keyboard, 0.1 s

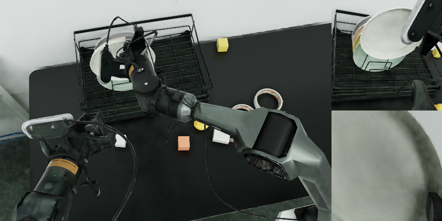R -94 644 487, -28 38 88, 18 -88 43, 4. L -152 582 245, 17 45 88, 95 -32 -2, 27. Camera 934, 0 91 41, 100 0 0

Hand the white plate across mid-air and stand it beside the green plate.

R> a1 f13 x4
